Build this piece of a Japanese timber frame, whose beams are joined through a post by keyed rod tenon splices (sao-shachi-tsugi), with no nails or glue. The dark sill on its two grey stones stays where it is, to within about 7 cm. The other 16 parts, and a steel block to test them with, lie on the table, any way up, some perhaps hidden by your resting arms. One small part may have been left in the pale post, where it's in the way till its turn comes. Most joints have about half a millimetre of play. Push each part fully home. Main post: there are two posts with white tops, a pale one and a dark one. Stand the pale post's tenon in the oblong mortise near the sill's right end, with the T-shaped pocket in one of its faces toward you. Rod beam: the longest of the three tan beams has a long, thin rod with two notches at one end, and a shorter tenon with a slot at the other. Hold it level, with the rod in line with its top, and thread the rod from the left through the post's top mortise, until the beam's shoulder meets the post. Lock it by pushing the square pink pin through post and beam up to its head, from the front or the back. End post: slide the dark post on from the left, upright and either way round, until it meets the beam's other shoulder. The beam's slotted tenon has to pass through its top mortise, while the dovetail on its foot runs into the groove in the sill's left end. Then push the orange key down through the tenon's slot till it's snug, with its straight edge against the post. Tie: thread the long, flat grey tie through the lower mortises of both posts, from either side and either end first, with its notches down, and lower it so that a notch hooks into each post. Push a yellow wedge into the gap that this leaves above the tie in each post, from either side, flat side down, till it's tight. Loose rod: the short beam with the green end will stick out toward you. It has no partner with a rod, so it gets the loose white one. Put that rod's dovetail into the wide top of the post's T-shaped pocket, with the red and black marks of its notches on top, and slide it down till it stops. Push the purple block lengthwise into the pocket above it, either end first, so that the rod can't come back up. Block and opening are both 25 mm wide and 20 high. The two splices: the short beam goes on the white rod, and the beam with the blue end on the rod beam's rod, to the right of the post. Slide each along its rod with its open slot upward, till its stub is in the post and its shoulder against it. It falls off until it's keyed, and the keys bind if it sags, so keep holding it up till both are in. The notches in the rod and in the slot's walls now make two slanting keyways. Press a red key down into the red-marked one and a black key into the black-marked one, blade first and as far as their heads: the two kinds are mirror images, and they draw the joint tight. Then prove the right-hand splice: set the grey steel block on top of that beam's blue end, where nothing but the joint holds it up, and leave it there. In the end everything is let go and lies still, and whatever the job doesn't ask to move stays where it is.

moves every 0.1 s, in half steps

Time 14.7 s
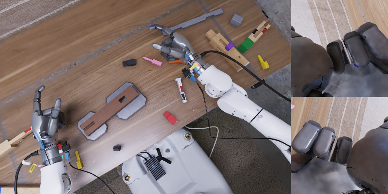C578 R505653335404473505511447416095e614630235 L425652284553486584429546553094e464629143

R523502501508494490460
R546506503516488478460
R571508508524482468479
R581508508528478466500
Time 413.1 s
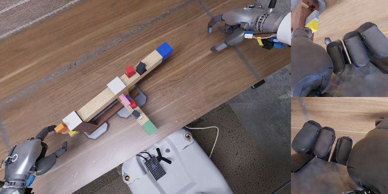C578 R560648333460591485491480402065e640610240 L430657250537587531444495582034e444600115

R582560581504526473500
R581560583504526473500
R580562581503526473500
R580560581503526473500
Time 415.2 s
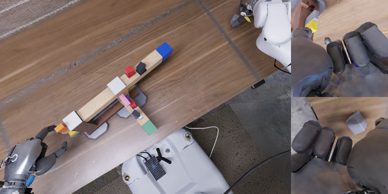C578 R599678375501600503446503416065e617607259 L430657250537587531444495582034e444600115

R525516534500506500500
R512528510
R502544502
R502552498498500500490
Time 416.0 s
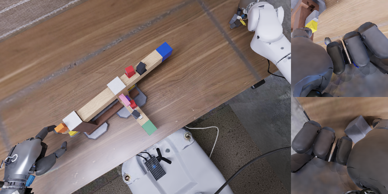C578 R602689378501600503445503417044e609607262 L430657250537587531444495582034e444600115

R500502500500500500460
R498500500500500500470
R498500500500500500473
R498500500500500500473
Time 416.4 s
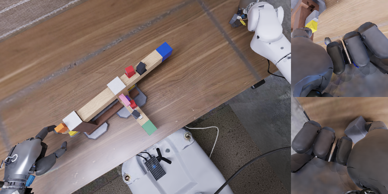C578 R602690378501600503445503417030e609607262 L430657250537587531444495582034e444600115

R500500500500500500473
R500478500
R498456500
R501438506
R502430510
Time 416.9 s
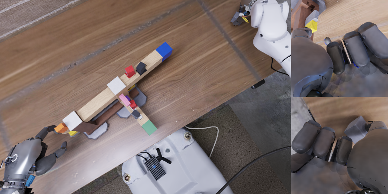C578 R601683377501600501445501417030e612606262 L430657250537587531444495582034e444600115

R502454508
R502476508
R503492504
R505492505
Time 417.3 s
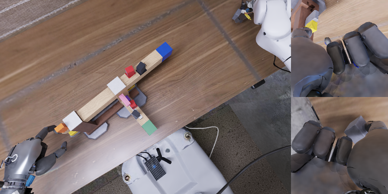C578 R601680377501600501445502416030e614606262 L430657250537587531444495582034e444600115

R504490507
R504490507
R505492505
R505494503
R502496502
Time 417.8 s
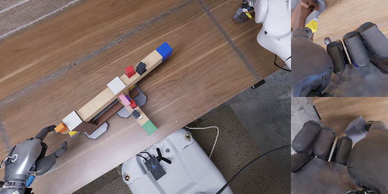C578 R602679378501600502445502417030e615606261 L430657250537587531444495582034e444600115

hold
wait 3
R472478481500488500490
R443456461500476500490
R418444452500468502490
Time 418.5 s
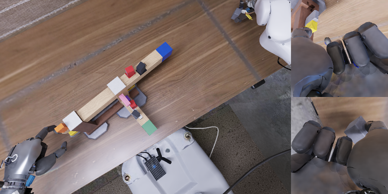C578 R595673373501600502453502412030e620606259 L430657250537587531444495582034e444600115

R411444445500464502490
R408442442500462502490
R408442440500462500490
R408442440500464500490
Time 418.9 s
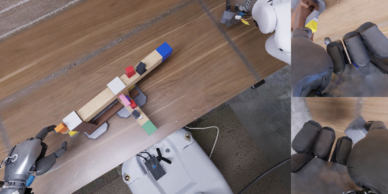C578 R578662361500600502477502403030e629605255 L430657250537587531444495582034e444600115

R406442440500464502490
R406444440500462502490
R408444440500462500490
R410446439500462500490
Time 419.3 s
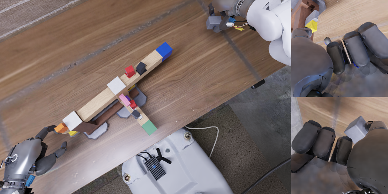C578 R562653351499600501499501400030e632603254 L430657250537587531444495582034e444600115

R408446440500462502490
R408446440500462502490
R406446440500462502490
R403450439500462500490
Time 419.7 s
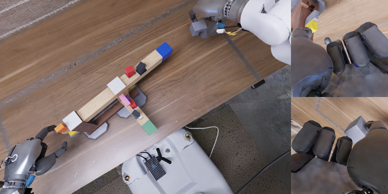C578 R545642339498600501525502403030e631601256 L430657250537587531444495582034e444600115

R403454435500460500490
R403458437500462502490
R405460438500462502490
R422478449498470500490e472486524
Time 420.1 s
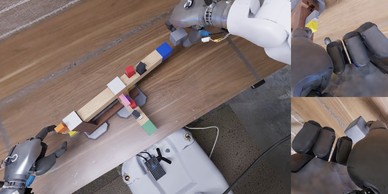C578 R526634327497600501549502413030e625601260 L430657250537587531444495582034e444600115

R438492460498476500490e478484521
R462502473500484498490
R473504479500488498490
R485504489500494500490
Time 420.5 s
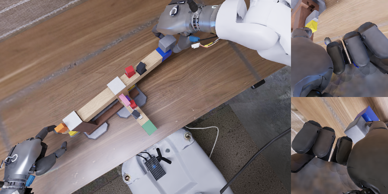C578 R517632321497600501560502420030e622599263 L430657250537587531444495582034e444600115

R493502495
R497502496
R497502496
R497502496
R497502496
R497502496
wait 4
R498504498
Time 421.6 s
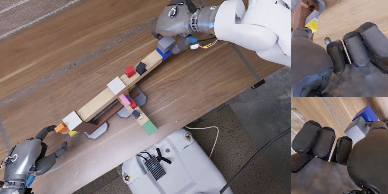C578 R516633320497600500561502420030e621599263 L430657250537587531444495582034e444600115

R494506499501500496490
R496510499
R498512500
R501512504e509490502
